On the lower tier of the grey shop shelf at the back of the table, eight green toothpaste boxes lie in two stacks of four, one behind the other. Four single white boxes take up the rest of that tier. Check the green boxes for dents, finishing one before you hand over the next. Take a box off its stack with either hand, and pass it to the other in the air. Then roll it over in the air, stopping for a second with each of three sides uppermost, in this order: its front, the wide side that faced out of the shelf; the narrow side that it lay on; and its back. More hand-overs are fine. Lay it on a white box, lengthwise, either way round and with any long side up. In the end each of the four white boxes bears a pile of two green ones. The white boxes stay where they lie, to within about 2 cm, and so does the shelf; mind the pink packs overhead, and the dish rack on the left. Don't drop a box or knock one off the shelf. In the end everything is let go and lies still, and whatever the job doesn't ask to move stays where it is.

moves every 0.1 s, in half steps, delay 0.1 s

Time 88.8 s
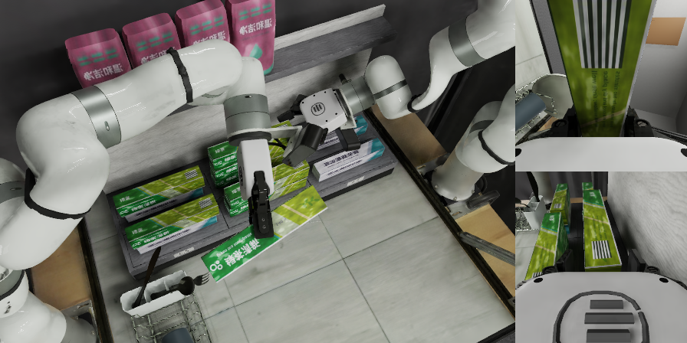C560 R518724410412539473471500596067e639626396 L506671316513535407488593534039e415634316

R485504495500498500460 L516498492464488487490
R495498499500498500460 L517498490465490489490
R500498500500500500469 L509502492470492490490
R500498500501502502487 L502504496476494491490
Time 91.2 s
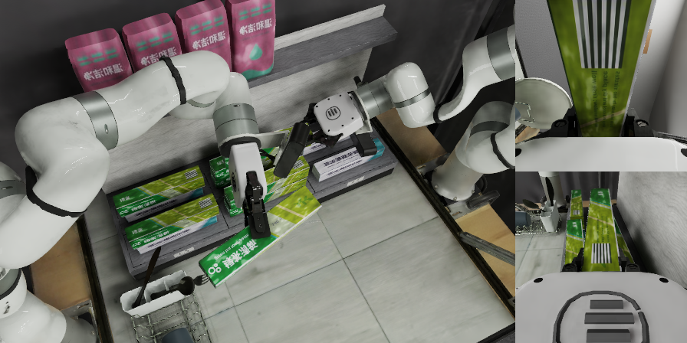C560 R527716401412539473470500596035e656629387 L503671315517527405483596524039e412633315

R513500494 L475494506532508518490
R513500494 L474494507533508520490
R513500494 L474494504533508520490
R513500494 L477492505530508519490
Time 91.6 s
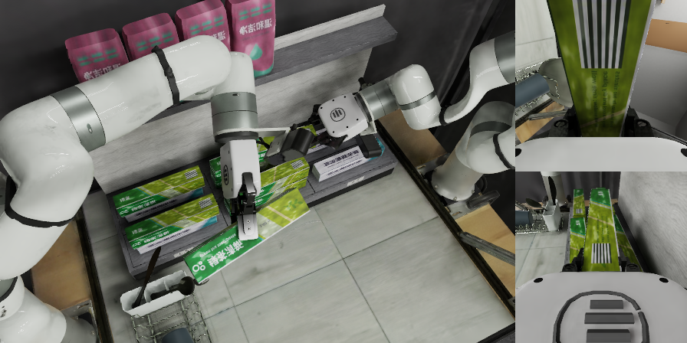C560 R529716400412539473470500595035e659630386 L496671317505551414471583547039e412632312

R509500495 L488494503518506510490
R507498496 L489494502517504508490
R509496495 L480498505523506514490
R508496498 L485492502521506511490
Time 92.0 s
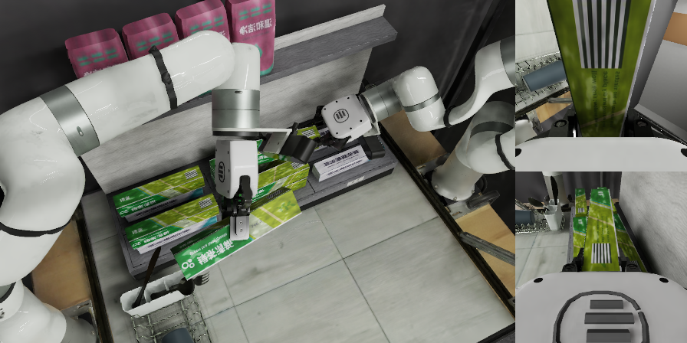C560 R531716399412539473470500596035e663631385 L492670317495564423465571561039e412631310

R515484493 L474482504523506514490
R521472492 L456474508529508520490
R519472493 L464470506528508516490
R514480496 L474478504523506512490
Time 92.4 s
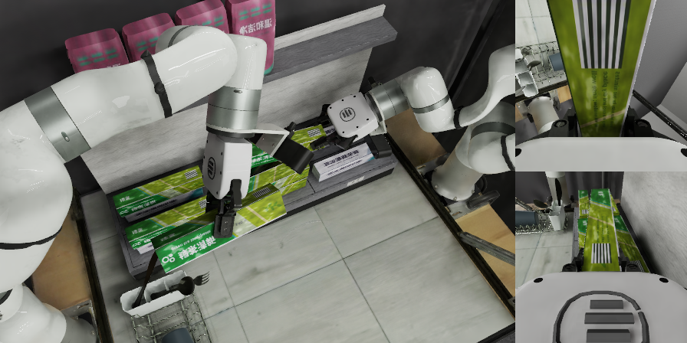C560 R534713398412539472470500595035e669633384 L486667319484574434460556573039e412631308

R508490498 L489488502513504506490
R502496499 L500494500
hold
hold
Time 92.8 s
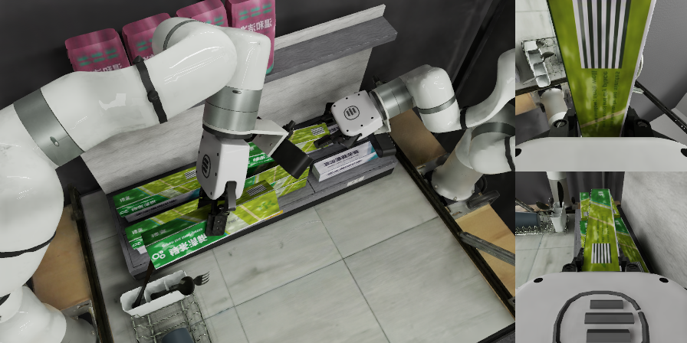C560 R536711397412539473470500595035e673635383 L483664319480578441460548578039e412631307

hold
L500512507503498501490e499500498
L496538524510494505490e494498494
L483570545520490514490e491496489
L468596564528488518490e486494485
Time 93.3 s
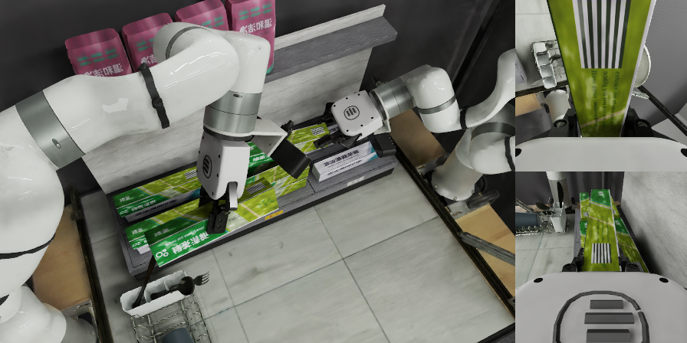C560 R536711397412539473470500596035e673635383 L482672325479582447455539580039e411630306

L448614581534488521490e480492479
L428622590538492524490e477490477
L412620593541498524490e475492478
L402610590539506526490e472492477
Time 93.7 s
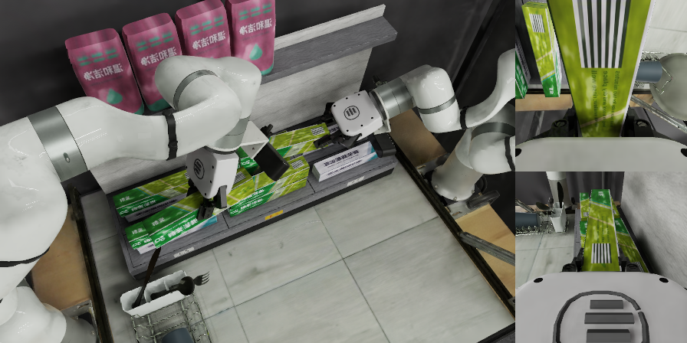C560 R536711397412539473470500596035e673635383 L472694342469590469447511584039e408629303

L401598579535512523490e475492478
L408582565529514520490e474494481
L420566549522514517490e478496483
L441548534514514512490e484496489
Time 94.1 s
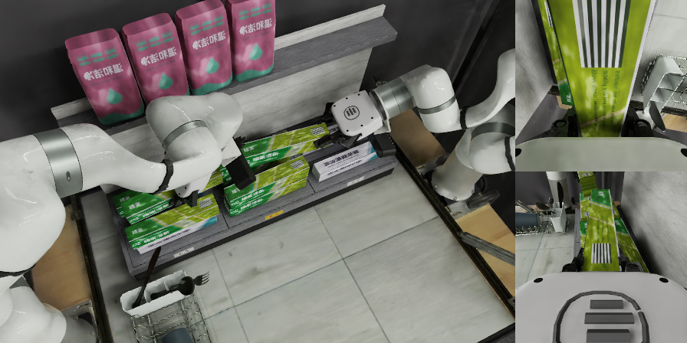C560 R536711397412539473470500596035e673635383 L451714361453588499456478587039e403627298

L464528517510510508490e489498493
L484512505e493500497
L496502500
hold
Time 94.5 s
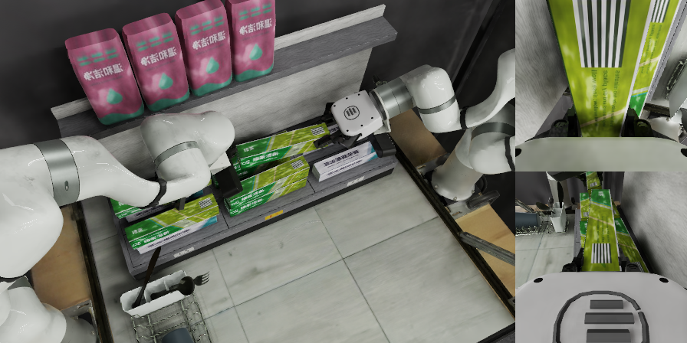C560 R536711397412539473470500596035e673635383 L447718363450586505461473588039e401627297

hold
hold
L495504510
L490508518
L486510523
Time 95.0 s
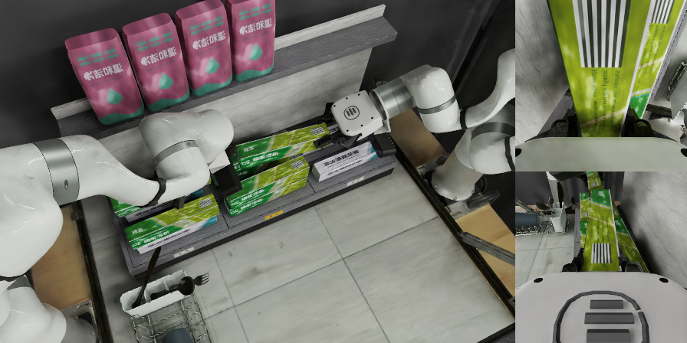C560 R536711397412539473470500596035e673635383 L446718365450587505461473588039e401627297

L484510524
L484510524
L486510523
L485512521
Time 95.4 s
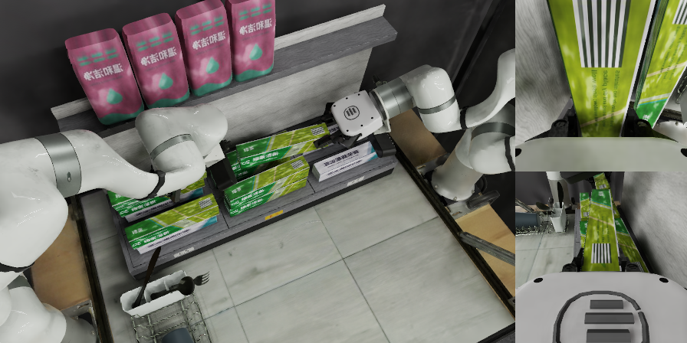C560 R536711397412539473470500596035e673635383 L443720370450587505461473588039e402627299

L485512521
L487518517
L492524514
L494522506
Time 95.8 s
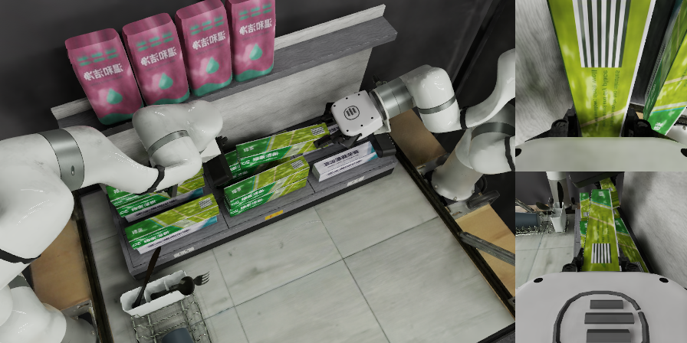C560 R536711397412539473470500596035e673635383 L441723374450587505461473588039e403627300

L497518502
L498514501
L497512499
L497508499
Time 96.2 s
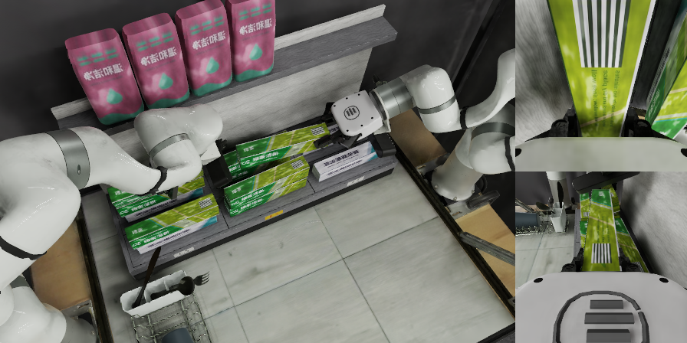C560 R536711397412539473470500596036e673635383 L441726374450587505461473588039e404628301

hold
L498500501500500500535
L500500500500500500535
L500500500500498500527
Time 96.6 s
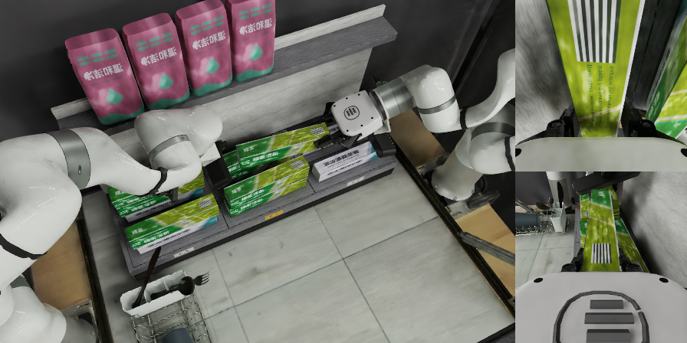C560 R536711397412539473470500596036e673635383 L441727374450587505461473588064e404628301

L500500500500500500509
hold
hold
hold
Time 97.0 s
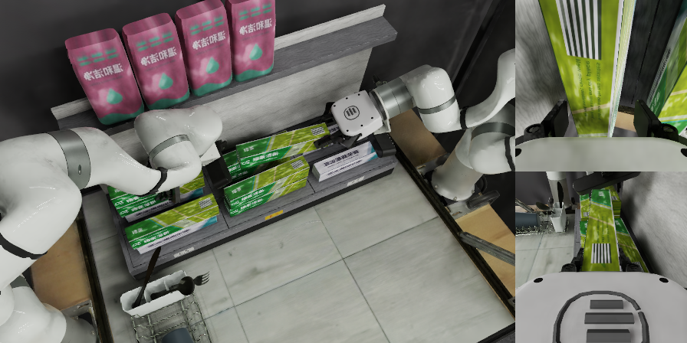C560 R536711397412539473470500596036e673635383 L441727374450587505461473588072e403628301

hold
R498498497 L501490497
R498498492 L501478495
R497496490496500500490 L506472494
R497496490492500498490 L509472495
R495496491487502494490 L508474493
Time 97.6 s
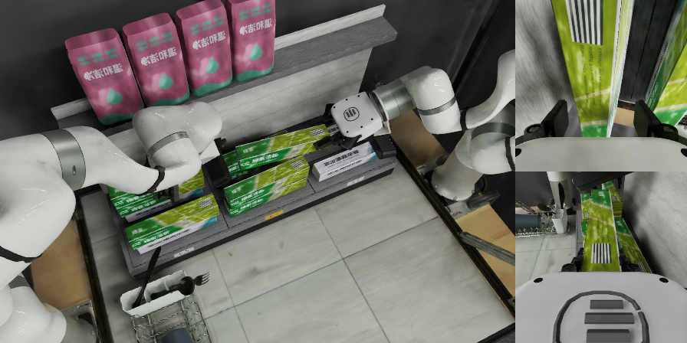C560 R535711396412539472471503596036e672634384 L441722373450586504461473588072e402627300

R495494491481504493490 L508474490
R494492487478504490490 L513476487
R492494484475504490490 L517480485
R491492482476504491490 L517486482499500498517
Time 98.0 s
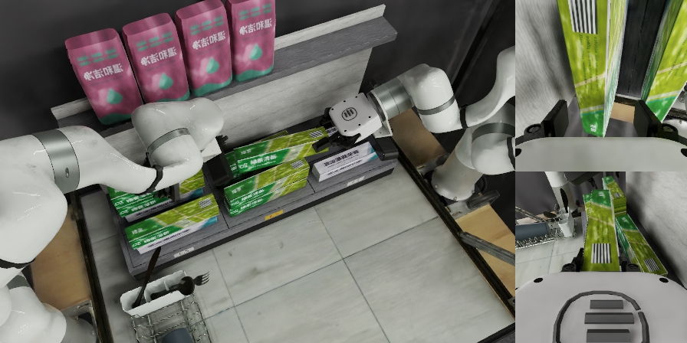C560 R534710393414540468475521594035e672634387 L443717371450586505461473588072e402627299

R493492481476504491490 L519490481499500498517
R490490480476504491490 L519492481500500500512
R490492480475502490490 L521492480
R490492480475502490490 L521492480507502500500
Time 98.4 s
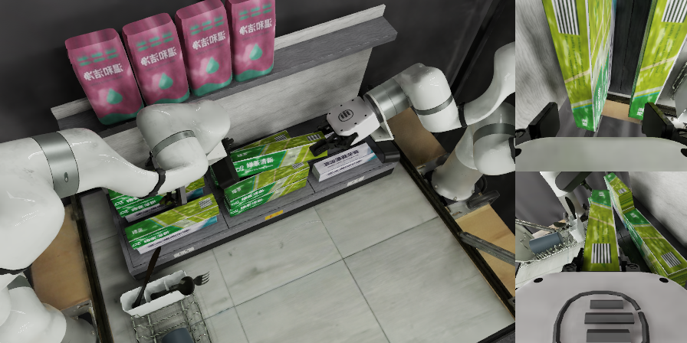C560 R533709388417540462480541589035e671633389 L446716367450587504461473588088e401627297

R491492482478504490490 L522494482515502502500
R492490479478504490490 L522492482525502503500
R491488482475504490490 L520492483534502505500
R492488484475504490490 L522490482536504506500
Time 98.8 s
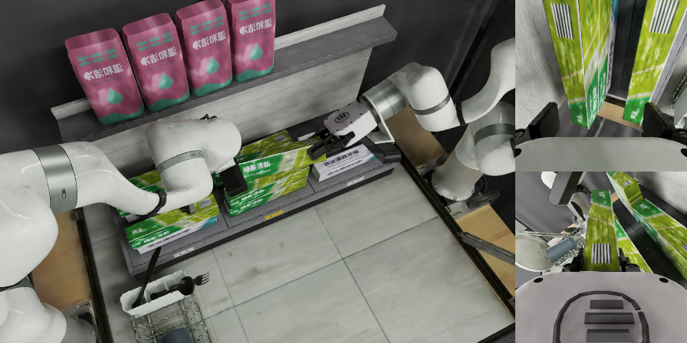C560 R531707384419540457487558580035e669632392 L450714364448583520461456581088e400627295

R493486488476504491490 L523492484536506506500
R491476482476504491490 L539480483536506506500
R490466480476504491490 L553470479535504507500
R488454472476504491490 L571460478535504504500
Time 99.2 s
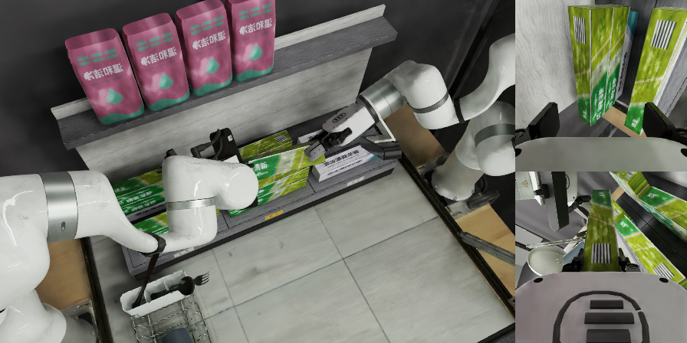C560 R530703380420538453494573568035e669632394 L457709361445571543465433566088e402627293

R487448471476504491490 L577454477535504504500
R487444468477502493490 L583452475535506504500
R489446470476504491490 L583454475535504504500
R487446471476504491490 L582456473535504504500
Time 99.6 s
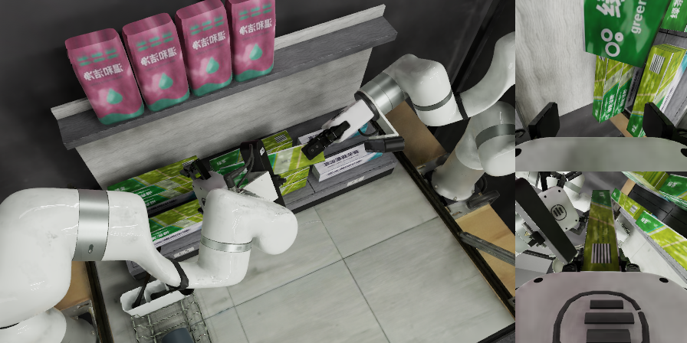C560 R528693374422535449504585553035e670632395 L472698357443554562469416544088e413629296

R487446468477502493490 L585456474535504504500
R487446468476504491490 L584456472534504505500
R487446468478504490490 L582458473534504505500
R486446466479502492490 L582458473535502504485
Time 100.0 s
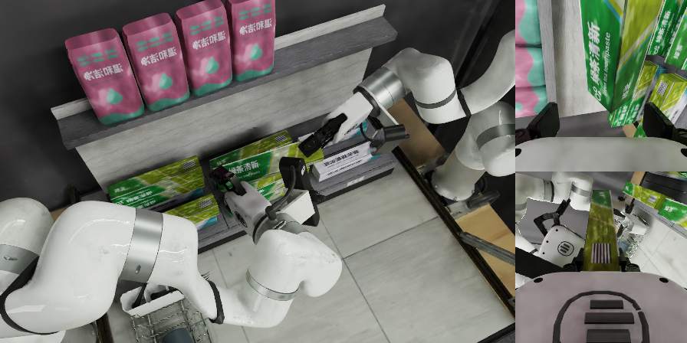C560 R525683367423532445512592536035e671632397 L488687352443532575473406520088e428636297

R487446468476502491490 L580458475535502504485
R487448468476504491490 L580460477535502504488
R487448468480504494490 L580460477535502504500
R503448451486500497490 L569456479526500505500
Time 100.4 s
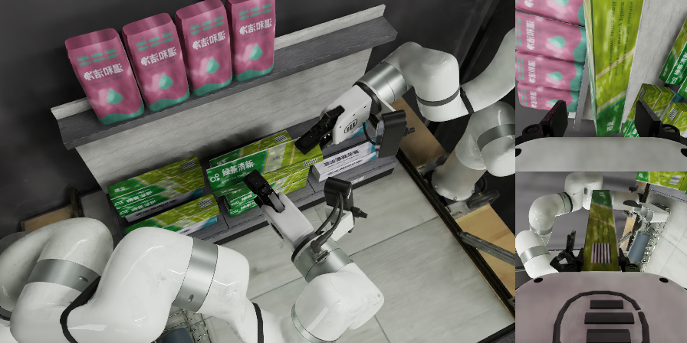C560 R523674362423528442519596520034e671632398 L503678348443510582477403496074e442644295

R517446436491500496490 L557450482518500503500
R526452439 L531458493509500499500
R528460453 L508472498
R520474471 L498478501
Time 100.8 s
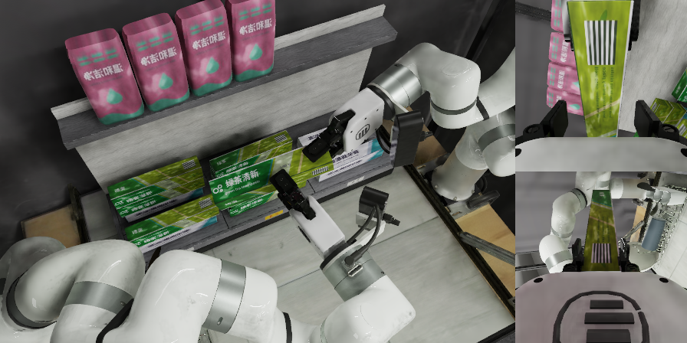C560 R527664350423527442522596514034e673633398 L512668345443500582479403485073e450653291

R514482477 L500484500
R505490490 L500492500499500498460
R502494496 L500496500499500498460
L500498500500500500464
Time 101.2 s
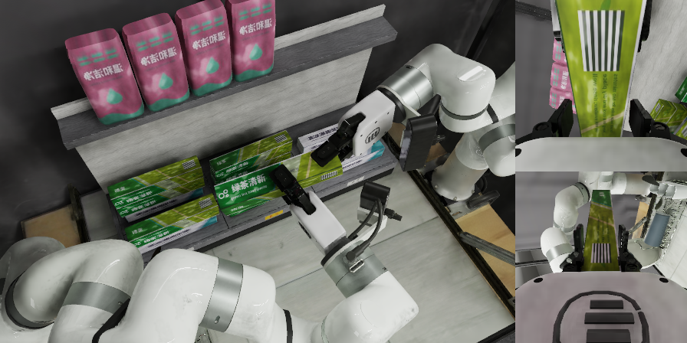C560 R529662347424526441522596515034e675634398 L512666345443500582478403485053e450652291

L500500500500500500482
L500500500500500500488
L500500500500500500488
L500500500500500500488
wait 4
R500500500501500502540
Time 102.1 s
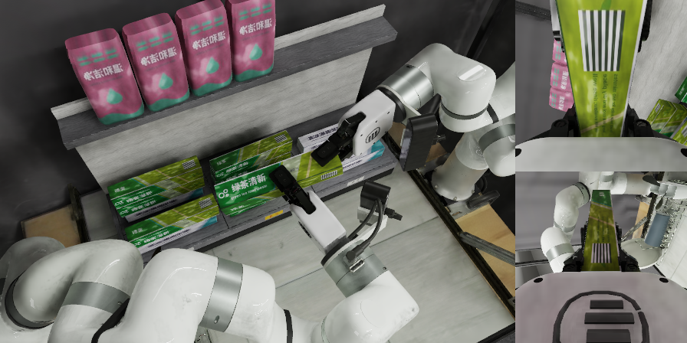C560 R529661347424526441522596515034e676634398 L512666345443500582478403485039e450652291

R500500500501500502540
R511498507500500500538
R520494514500500500519
R522494517500500500508
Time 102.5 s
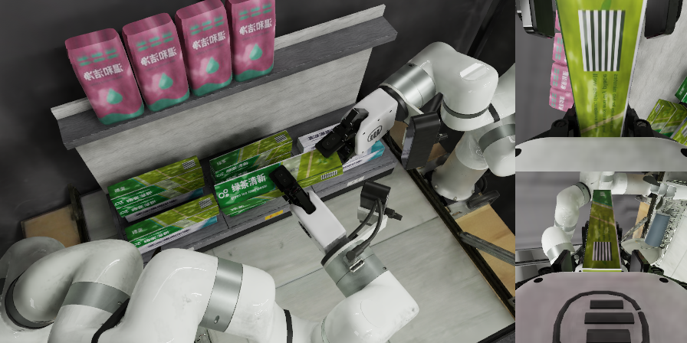C560 R531660349423526441521597515079e678635399 L512666345443500582478403485039e450652291

R522496517
R522494517
R522494517
R519494516
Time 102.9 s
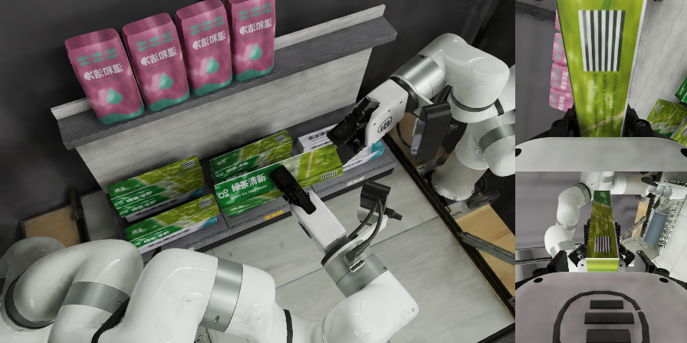C560 R535659352424526441521597515080e684639400 L512666345443500582478403485039e450652291

R519496516
R520504514503498501492 L500500500497500507490
R519510512504496500492 L500500500491500512490
R519514512511492498494 L500500500486500520490
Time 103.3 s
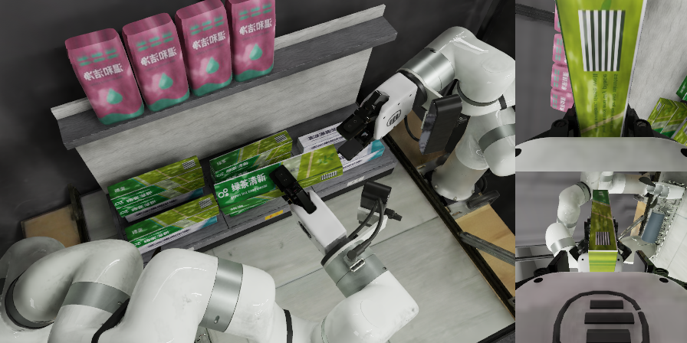C560 R539659354424527440521596517077e688642401 L512666345443500582482402488039e450652291

R519514512517488497500 L500500500483500527490
R519512512517486494500 L500500500485500521490
R518512510518486496500 L500500500490500515490
R516508511517486497500 L500500500495500508490
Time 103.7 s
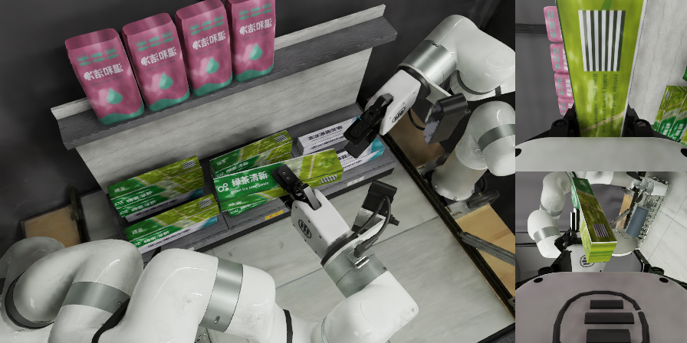C560 R544662356433539437522592533073e690644400 L512666345443500582499400500039e450652291

R518508510517484497500
R517508513517484497500
R516508511518484496500
R516506511518486496500
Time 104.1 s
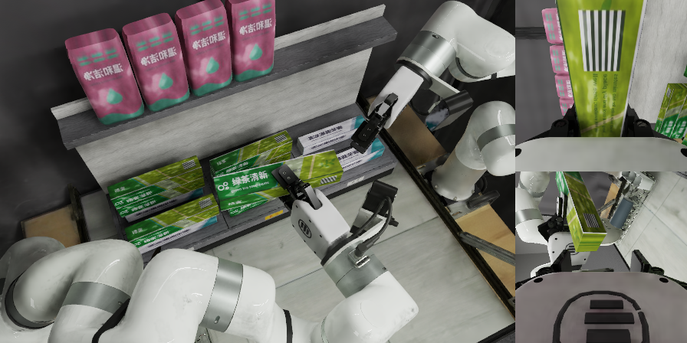C560 R548665358442550435521585548073e690644399 L512666345443500582500400500039e450652291

R518506510520486497500
R517508508518484499500
R515508510517484497500
R515510510518484496500
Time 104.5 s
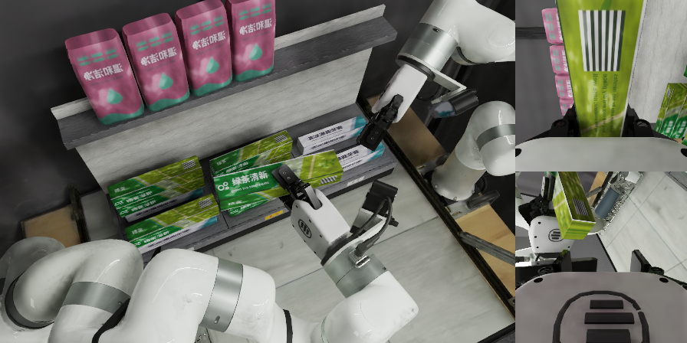C560 R552668360452561437517577562073e689643398 L512666345443500582500400500039e450652291

R517508508518484496500
R517508508517484497500
R515506510515486498500
R509504504511490498500
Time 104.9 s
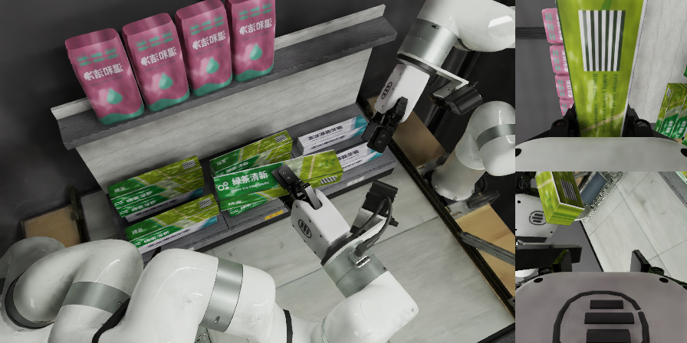C560 R557670363461571441511567573073e687642397 L512666345443500582500400500039e450652291

R503500501508492498500
R505504501506494499494 L491506494492500498490
R509508504506494499494 L484512489486500497490
R512512504511490498495 L480510486475502494490
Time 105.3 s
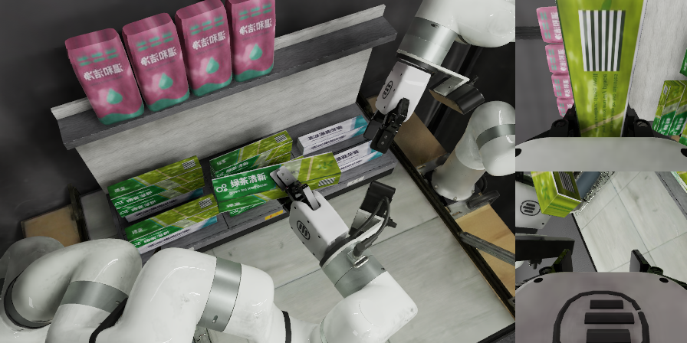C560 R558671363465575444509563577069e686641397 L510668344443505582499400505039e448650292

R512510504515486498500 L478512487465504493490
R512510504517486497500 L478508487464504491490
R512508504517484497500 L478508487464502491490
R512510504518482496500 L480510486464502491490
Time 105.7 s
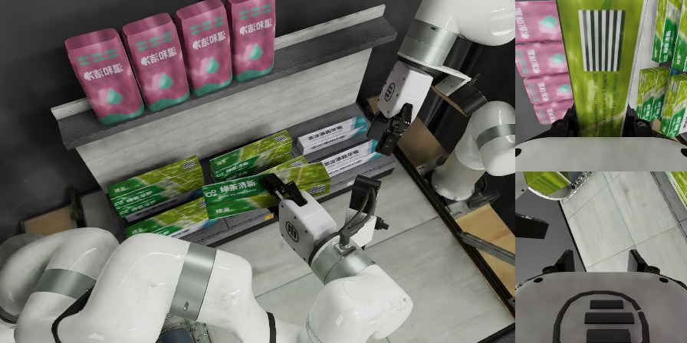C560 R561674365472582450502552585067e684639397 L506671341446530578495406532039e441644294

R511508503518484496500 L480508486463504490490
R513508502518484496500 L478510487464504491490
R513510502518482496500 L477508488464502491490
R511510503517482497500 L478510487464502491490
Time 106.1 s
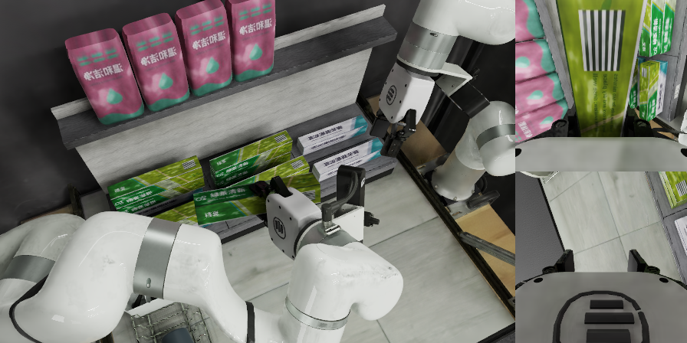C560 R564676367480589459495541591067e682638397 L502674338450552569491417555039e434639296

R511510503517484497500 L478508487464502491490
R513510502518484496500 L477508486464502491490
R513510502518482496500 L478508487466502490490
R513508502517482494500 L479508489467502492490
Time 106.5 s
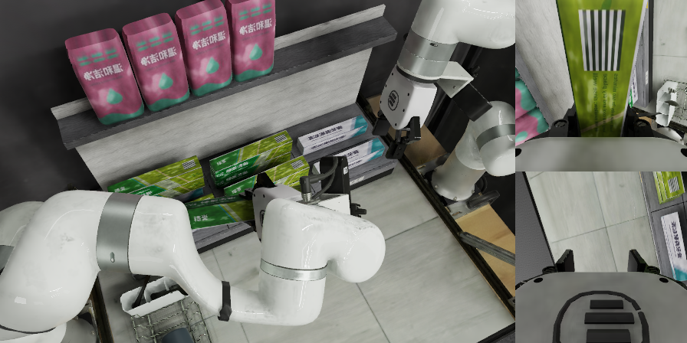C560 R567679368488595471484527595067e679636397 L498678335455574550487439578039e425634298

R513508502516484495500 L478510490468502494490
R506506499511490498500 L485506495481500495490
R506506499511490498500 L486504497484500496490
R507508500511488495500 L487510489476502496490
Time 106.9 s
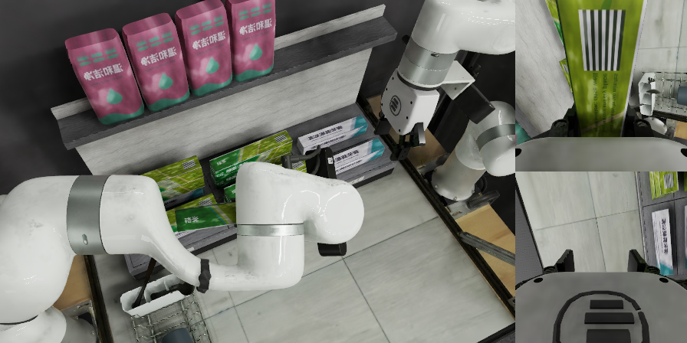C560 R569680370492598481477517596067e678635397 L495680332459584535487456589039e419631298

R509506499510488497500 L484506496478500495490
R510504501511488498500 L485502495479500496490
R510500501511490498500 L485500495481500495490
R509498499508490498500 L488498496484500496490
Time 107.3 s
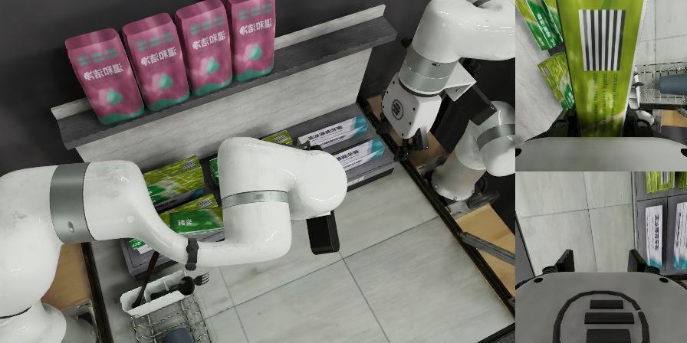C560 R571681371496599488470510595067e677635396 L492681330462590521486472595039e416630298

R507500500506492499500 L488498496486500497490
R503500498503494498500 L493500497489500497490
R515490502508490498500 L483488492481500495490
R527480509514486496500 L473478483468502494490
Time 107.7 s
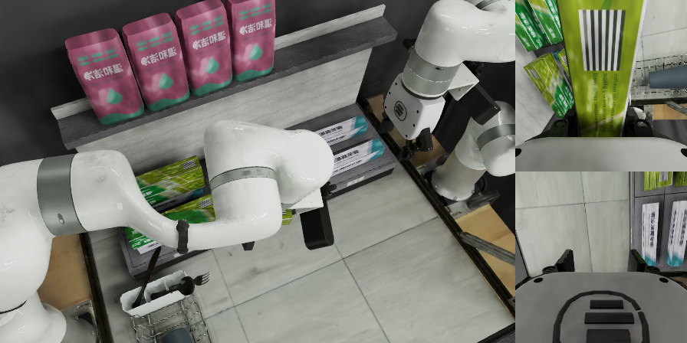C560 R573681372498600494465505594067e676635396 L490680328465593509487485598039e413629298

R518482503511488498500 L480480494475500494490
R506490499506492499500 L491490501482498494490
R503498498503494498500 L497498499490500499490
R500500496 L498498504
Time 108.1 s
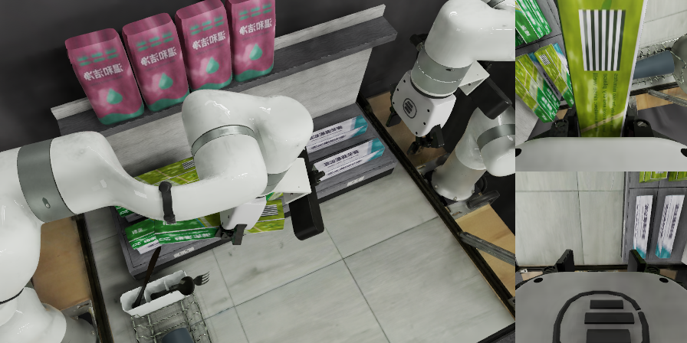C560 R576678373500600500460500592067e676635396 L487678327468595496487500599039e411629299

hold
hold
hold
R501500497500486500500
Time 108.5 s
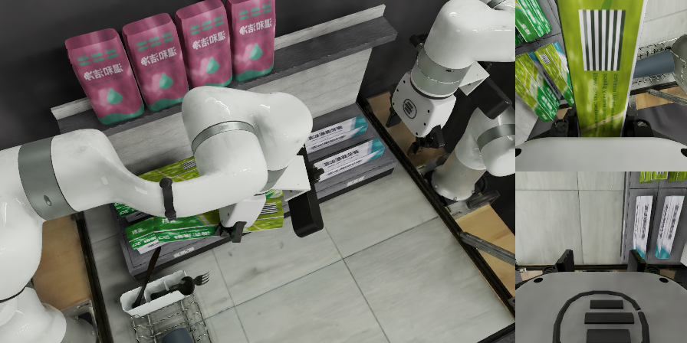C560 R576678373500600500460500592067e676635397 L487678327467594496487500599039e411629299

R499500498500472500500
R498500501500454500500
R500500500500438500500
R500500500500426500500
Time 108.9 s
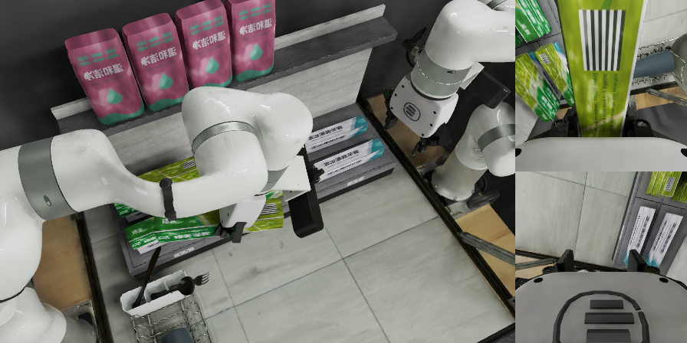C560 R576678372500600500430499572067e675634400 L487678327467594496487500599039e411629299

R500500500500416500500
R501502502499410498500
R499502503499406498500
R498502501500406500500
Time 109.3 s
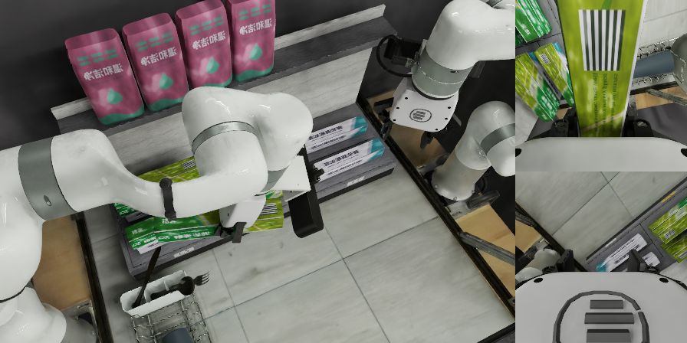C560 R576678373500600500400500509067e674634406 L487678327467594496487500599039e411629299

R500502500500406500500
R500502500500404500500 L510498497490496495490
R501502502499406498500 L521494492479494489490
R501502502499406498500 L522494498473490486490
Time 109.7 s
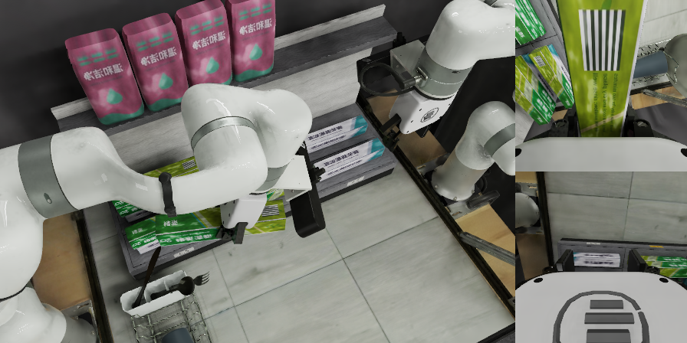C560 R576678372499600500421500438067e672634412 L489677325471595488485508599039e412629300

R498500501500406500500 L523494495468488486490
R498500501500408500500 L521492496468488486490
R500500500500412500500 L521494496467488485490
R500500500500422500500 L521494496467488485490
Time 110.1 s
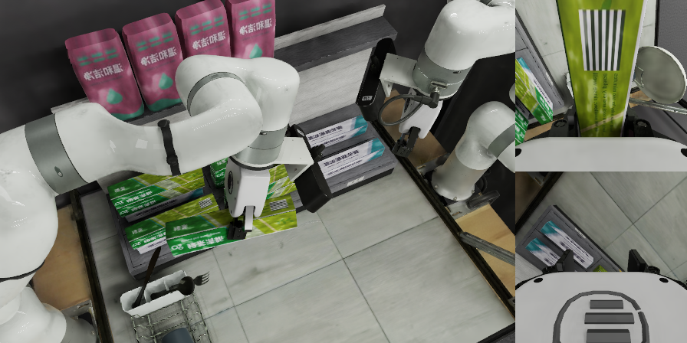C560 R576678372499600500482500402067e669634418 L494675323484591463480534592039e413630304

R500500500500428500500 L521496499467488487490
R501500502500440500500 L521496496467490487490
R501498502500450500500 L521494496468488486490
R500500500499464498500 L520494495468488486490
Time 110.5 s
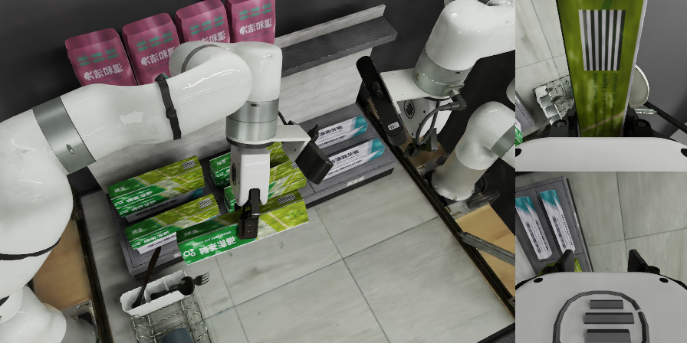C560 R576678372499600501530501405067e667634422 L499673321497580440479558579039e413631308

R498500501499474498500 L518496496466490486490
R498500501500488500500 L520498497466488486490
L520498497467488487490
L519496493467490487490
